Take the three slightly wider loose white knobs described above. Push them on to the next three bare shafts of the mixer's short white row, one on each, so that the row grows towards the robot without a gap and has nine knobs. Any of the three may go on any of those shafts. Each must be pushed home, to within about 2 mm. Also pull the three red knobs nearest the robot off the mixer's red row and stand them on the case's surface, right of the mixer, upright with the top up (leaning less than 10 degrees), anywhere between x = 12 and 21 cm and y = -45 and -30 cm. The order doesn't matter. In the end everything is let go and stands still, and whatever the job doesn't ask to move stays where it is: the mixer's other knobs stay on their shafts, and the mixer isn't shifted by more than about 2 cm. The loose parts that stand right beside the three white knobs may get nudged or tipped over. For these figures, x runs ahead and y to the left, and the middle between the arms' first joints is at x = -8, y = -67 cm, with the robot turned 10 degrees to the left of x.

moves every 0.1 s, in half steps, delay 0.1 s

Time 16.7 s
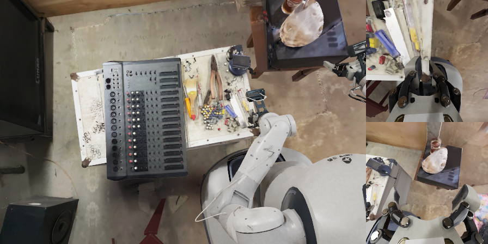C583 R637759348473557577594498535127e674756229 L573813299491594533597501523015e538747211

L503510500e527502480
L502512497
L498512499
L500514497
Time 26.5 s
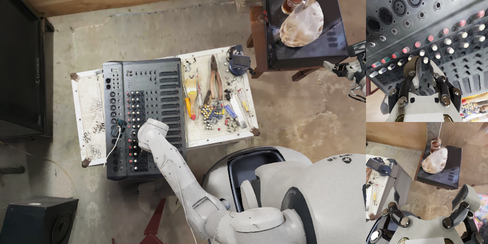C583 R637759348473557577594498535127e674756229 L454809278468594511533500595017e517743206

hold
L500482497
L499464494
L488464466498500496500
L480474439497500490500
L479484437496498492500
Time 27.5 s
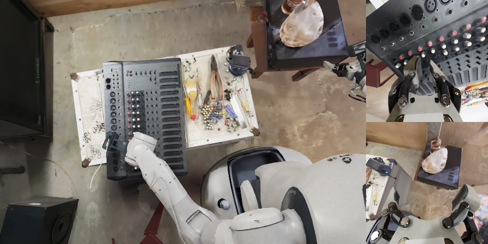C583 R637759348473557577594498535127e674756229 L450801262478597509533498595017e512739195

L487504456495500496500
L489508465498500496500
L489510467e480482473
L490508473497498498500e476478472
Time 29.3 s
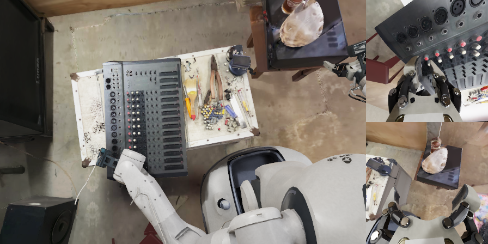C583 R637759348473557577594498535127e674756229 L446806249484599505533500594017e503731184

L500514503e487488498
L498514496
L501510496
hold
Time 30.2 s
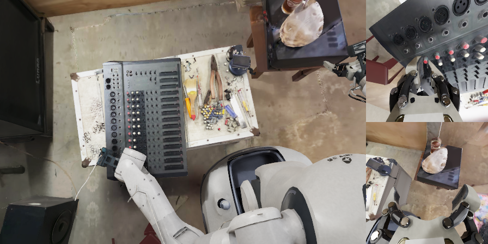C583 R637759348473557577594498535127e674756229 L446808250484599505533500594008e502730185

L500500500500500500493
L500500500500500500493
L500484500
L500468500
L511444505500506500493
L522432511502512501493
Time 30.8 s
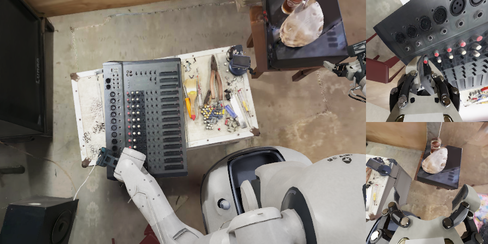C583 R637759348473557577594498535127e674756229 L447803250484599505534501594008e501728183

L542454521502520501493e478464469
L560482524500524500493e480468473
L567498520497526500493
L570502524499526502493
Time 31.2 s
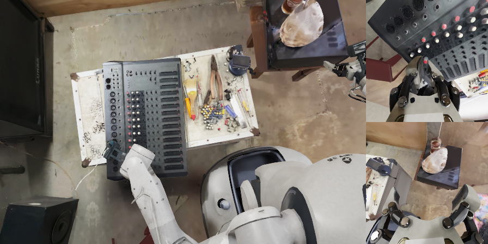C583 R637759348473557577594498535127e674756229 L459797255485599508549500587008e498724179

L570504526499526502493
L572506527500524500493e490488497
L572506527500524500493e486486499
L570504524499526502493
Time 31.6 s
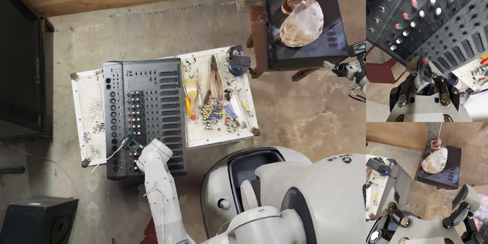C583 R637759348473557577594498535127e674756229 L471798260486598511562500579008e497723178

L571504525500526500493
L569502531500526500493
L569502531500526500493
L571502532500524500493
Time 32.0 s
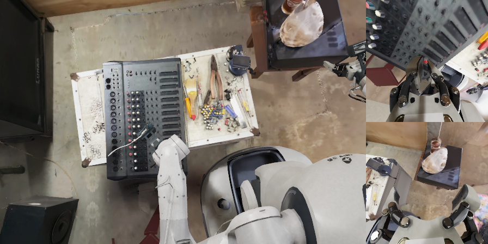C583 R637759348473557577594498535127e674756229 L485799265488599512574501567008e496723180

L570502529500524500493e485498524
L572502530502526501493e483496527
L569504531502526501493
L570504529500526500493
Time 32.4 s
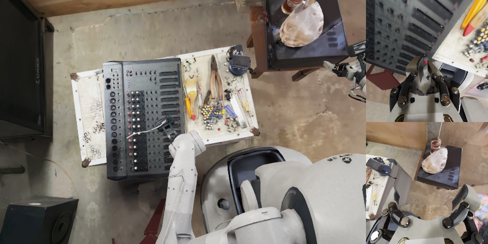C583 R637759348473557577594498535127e674756229 L499800270490598514585501553008e494724185

L572502530501526498493
L574502531501524498493
L570514529500524500493
L566524528500526500493e502514541
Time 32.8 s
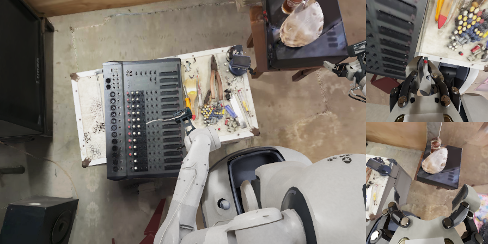C583 R637759348473557577594498535127e674756229 L514802277493598516593501536008e495727193

L558528522498524499493e502510538
L532516514500514500493
L511522505500508500493
L500532503500508500493
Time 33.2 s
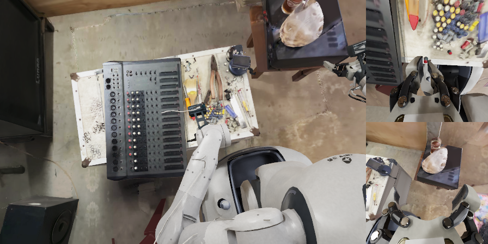C583 R637759348473557577594498535127e674756229 L520806279495598517596501526008e496729197

L500534500500506500493
L502528501500506500493
L501522498e495498506
L500518500500504500493e494496508
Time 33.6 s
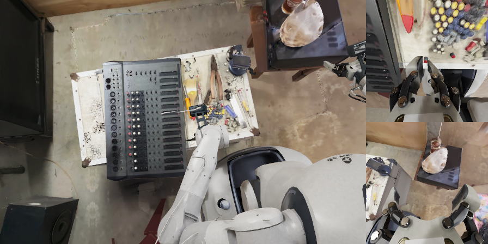C583 R637759348473557577594498535127e674756229 L521812279496599517597500522008e497730197

L496514502
L499514502
L502514501500504500493
L500514500
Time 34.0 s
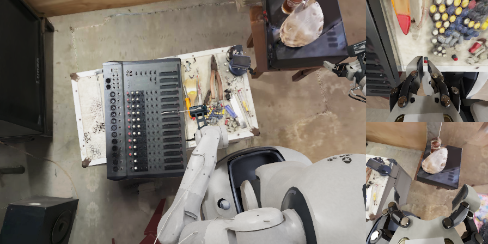C583 R637759348473557577594498535127e674756229 L520815279496599517598501520008e497730198

L499508502
hold
hold
hold
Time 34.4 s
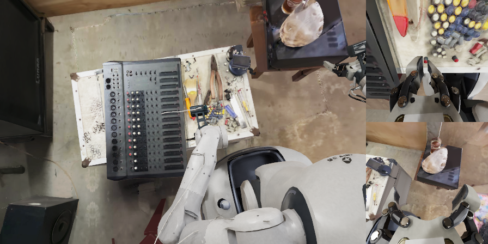C583 R637759348473557577594498535127e674756229 L520816279496598517598501519008e497730199

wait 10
L498502499500500500514
L498502499500500500507
hold
hold
hold
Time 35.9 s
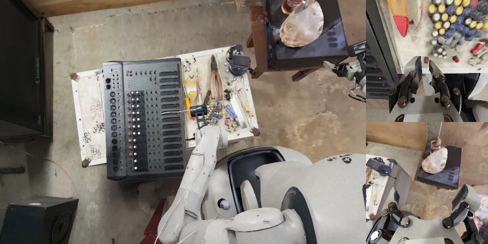C583 R637759348473557577594498535127e674756229 L520816279496598517598501519015e496730198

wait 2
L500478500
L500458500
L508444530507516500500
L516440559511530498500
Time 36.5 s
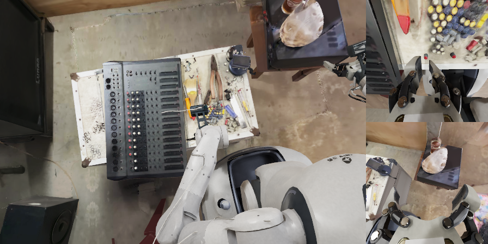C583 R637759348473557577594498535127e674756229 L521810280497598518599500515015e495729200

L519458576514530498500
L518482577513526499500
L520496574508524499500
L521496577508524499500
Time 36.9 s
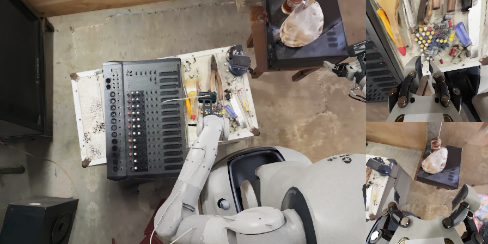C583 R637759348473557577594498535127e674756229 L525805294504597525600498494015e495729207

L519496579511524498500
L521498577511524498500
L519498576510524500500
L519496576510524500500
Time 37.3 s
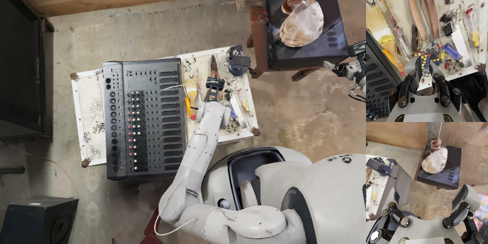C583 R637759348473557577594498535127e674756229 L530805309510595531597497476015e498731217

L519496576511524498500
L519496576510522497500
L519498573508522499500
L516496566507520500500
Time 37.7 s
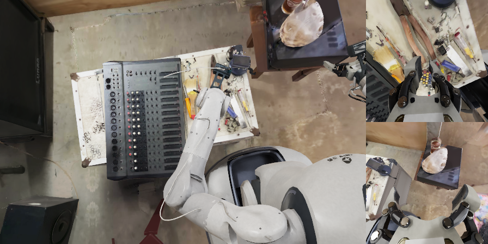C583 R637759348473557577594498535127e674756229 L535805323518592535591498459015e502731227

L510496547507514500500
L506506536504510501500
L504516528503508500500
L506514526503508500500
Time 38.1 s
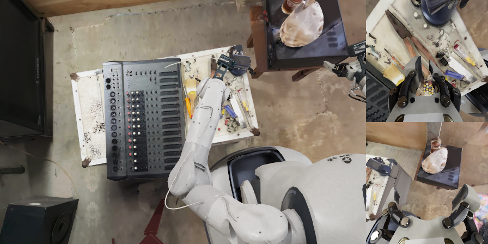C583 R637759348473557577594498535127e674756229 L537807332522591536587499451015e505730235

L503510522502506501500
L503508520502504501500
L503506517503504500500
L502506514
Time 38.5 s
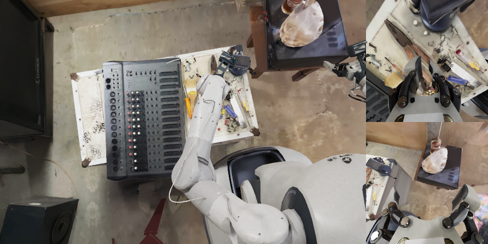C583 R637759348473557577594498535127e674756229 L538809334523590536585499448015e507729238

L502506514502504501500
L504506515
L502504511502502501500
L500500507
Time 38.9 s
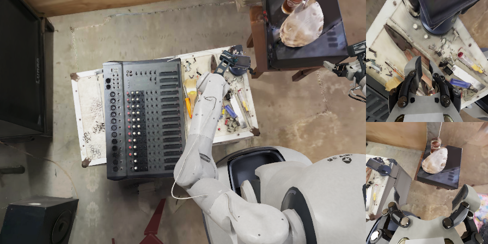C583 R637759348473557577594498535127e674756229 L538811336524590536584500446015e508729240

L499498504
L499496504
L499496504
L499496504
hold
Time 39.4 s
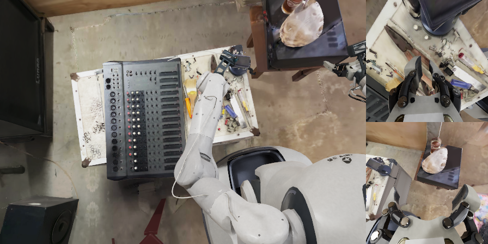C583 R637759348473557577594498535127e674756229 L538810337524590537584500446015e509729241

hold
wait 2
L514506515
L525512530
L526508526
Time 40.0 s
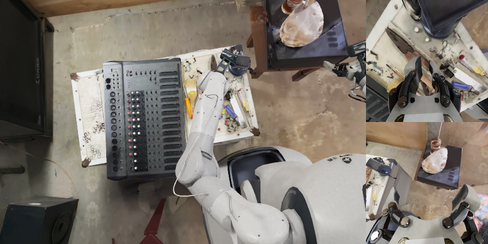C583 R637759348473557577594498535127e674756229 L541812340524590537584500446015e511729243

L513508522
L510510520
L513508519
L509506514
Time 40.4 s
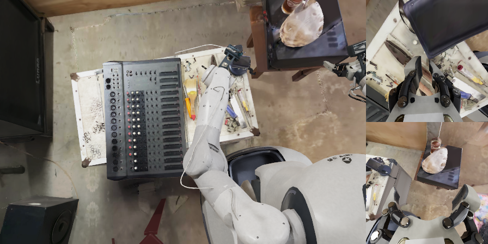C583 R637759348473557577594498535127e674756229 L544813344524590537584500446015e516728248

L505508511
L505510511
L504512508
L504510508
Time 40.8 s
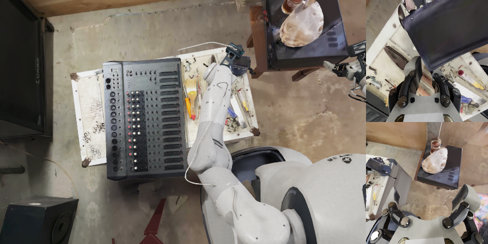C583 R637759348473557577594498535127e674756229 L545815346524590537584500446015e519727251

L504510508
L504506505
hold
hold
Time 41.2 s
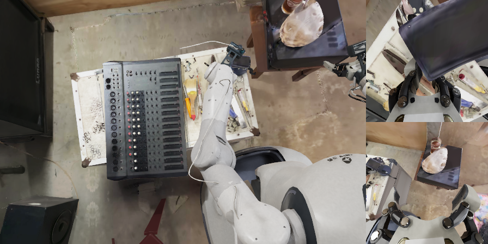C583 R637759348473557577594498535127e674756229 L545816347523590537584500446015e521727253

hold
hold
L500500500500500500486
L500500500500500500486
L500500500500500500493
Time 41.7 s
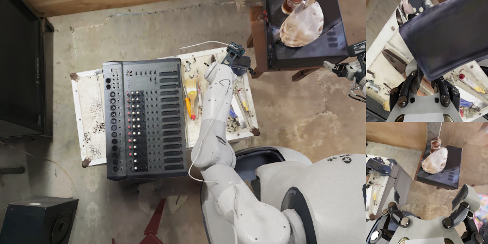C583 R637759348473557577594498535127e674756229 L545816347523590537584500446008e520727252

L500500500500500500493
L500500500500500500493
L491486489
L484470478
L472452460501496498493
L466440448501492498493
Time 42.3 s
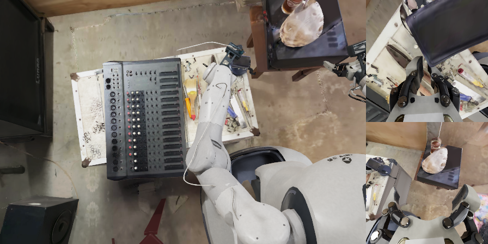C583 R637759348473557577594498535127e674756229 L541809341523590537585500448008e513728245

L458450445501482498493
L455462450501472498493
L468480462500478500493
L464488464500476500493
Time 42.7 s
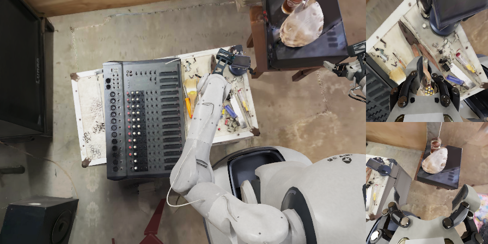C583 R637759348473557577594498535127e674756229 L533802333516590541593501463008e504730233

L455490457500470500493
L457496461498476499493
L459496461498478499493
L449494458500470500493
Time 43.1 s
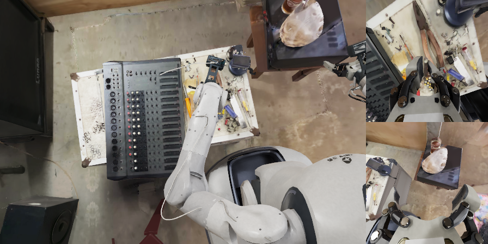C583 R637759348473557577594498535127e674756229 L526800327509590543598500478008e501731225

L456498463500476500493e493508455
L459496461498476499493e496506455
L450494456500470497493
L457496464498476499493
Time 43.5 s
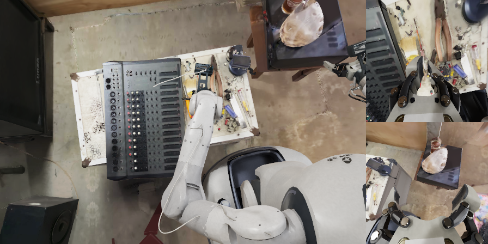C583 R637759348473557577594498535127e674756229 L516799320501590544600500498008e499731217

L457496464500476500493
L449494458500470500493
L457498461500476500493
L458498462498476499493
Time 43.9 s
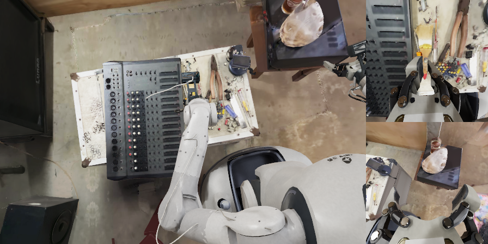C583 R637759348473557577594498535127e674756229 L506798312492590544598500518008e497730208

L450496456498470499493
L456496463500476500493
L458500462500478500493
L447500457500470500493
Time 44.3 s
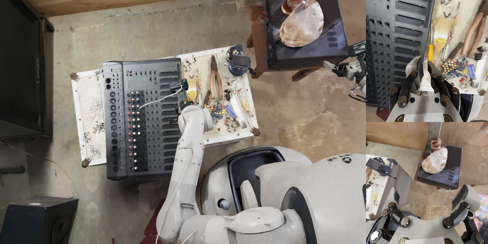C583 R637759348473557577594498535127e674756229 L499797306485590542594500533008e496730203

L456500463498476499493
L457500464498476499493
L447500457500470500493e511504468
L457502464500476500493e513506472
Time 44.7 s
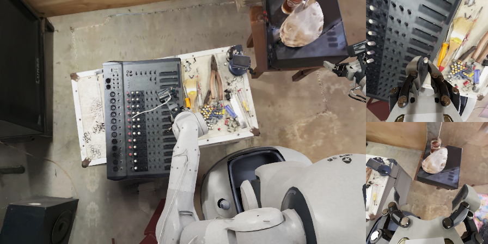C583 R637759348473557577594498535127e674756229 L487797298477590538585500553008e496729197

L458504462498476499493
L450502456500470500493
L458502462500474500493
L458502462498476499493
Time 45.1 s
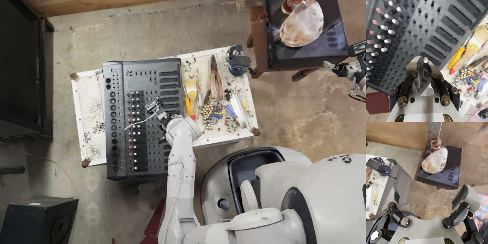C583 R637759348473557577594498535127e674756229 L479798291470590533574500567008e498730192

L449502458498470499493
L457502464500476500493e527516483
L458504462501474498493e535522483
L453504456500468497493
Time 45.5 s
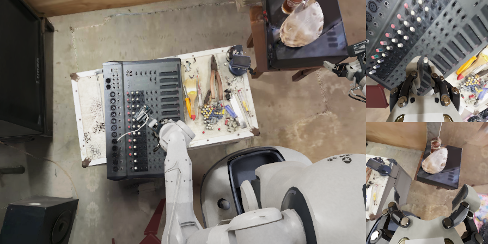C583 R637759348473557577594498535127e674756229 L471798285466590528563499578008e501731190

L456502463500474500493
L459502465500478500493e525514493
L458504462498476499493e531520495
L462502464500476497493
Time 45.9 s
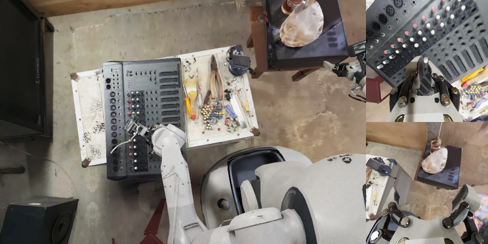C583 R637759348473557577594498535127e674756229 L462798278461590521548500588008e505734188

L477500478501484498493
L483510483500488500493
L486520482500490500493e535522510
L486520485498490499493e541526512
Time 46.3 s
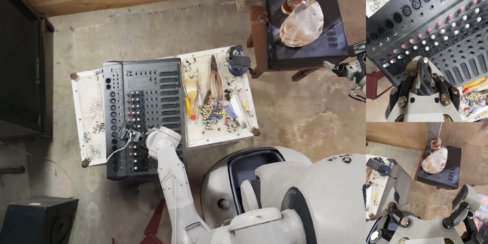C583 R637759348473557577594498535127e674756229 L457799274458589518540501592008e508736189

L491514491501490496493
L489508495501494498493
L490510493500496500493
L493510492500494500493e529516511
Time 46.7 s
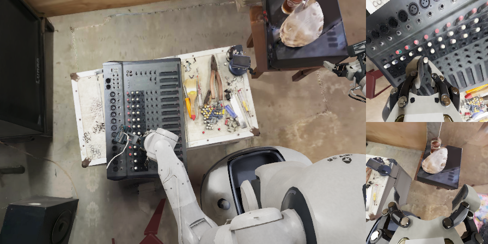C583 R637759348473557577594498535127e674756229 L456802272459590515535500594008e513739191

L492510494500494500493e534518515
L497510498502494497493
L497504498
hold
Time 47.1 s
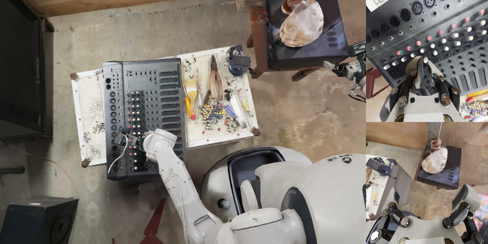C583 R637759348473557577594498535127e674756229 L455804271458590514532500595008e517741193

hold
hold
L501504498
L504510498
L504510498
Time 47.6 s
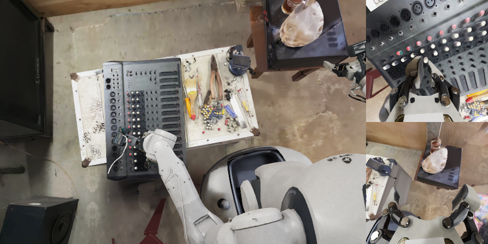C583 R637759348473557577594498535127e674756229 L455804271458590515532499595008e518741193

L502510497e521510508
L501508498e525512510
L503508500
L497506500
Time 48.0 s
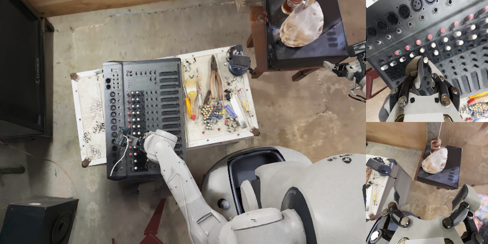C583 R637759348473557577594498535127e674756229 L455806271459590515532500595008e520743194

L497506500
L497508500
L500508500e511506508
Le512506507
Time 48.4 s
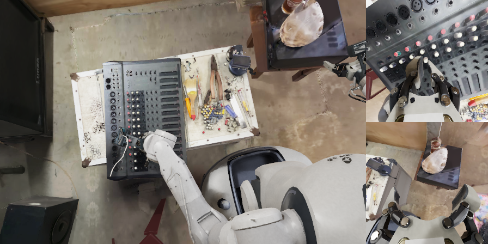C583 R637759348473557577594498535127e674756229 L454807271458590515533500595008e521743195

hold
hold
hold
L500506500
L500512500
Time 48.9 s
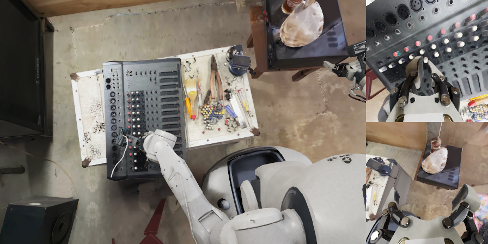C583 R637759348473557577594498535127e674756229 L454808271458590515532500595008e522743196

L500512500
L500506500
hold
hold
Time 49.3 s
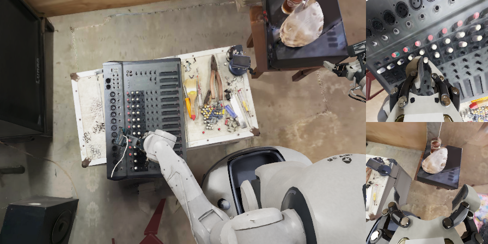C583 R637759348473557577594498535127e674756229 L454809271459590514532500595009e522744196

hold
L500502500500500500514
L500502500500500500510
L500502500500500500507
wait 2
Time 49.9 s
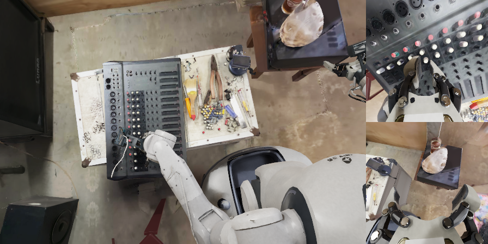C583 R637759348473557577594498535127e674756229 L454809271459590514532500595017e522743196

hold
L500484500
L500468500
L487462481496500492500
L477468461493500482500
L464476451491500479500
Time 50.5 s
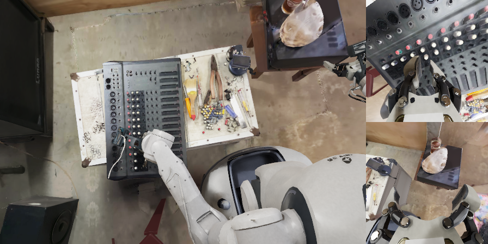C583 R637759348473557577594498535127e674756229 L453803267468594512533499594017e517741195

L466488455493500480500
L471494462492498484500
L482496477496498492500
L486500485498500493500e471480486
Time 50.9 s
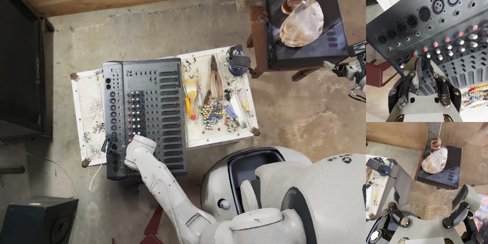C583 R637759348473557577594498535127e674756229 L449802262478597509532499595017e510738194

L489508485498500493500e467478484
L483510475495500496500
L493512480
L491508481498500496500
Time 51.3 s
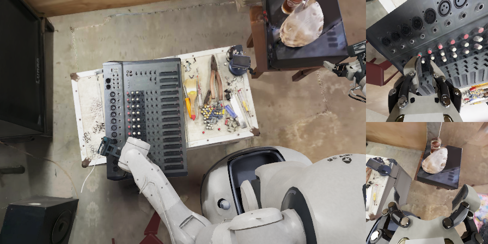C583 R637759348473557577594498535127e674756229 L447803259481598508533499595017e506735192

L490506483496500495500e474480488
L490506483496500495500e471476486
L490506483
L497506488
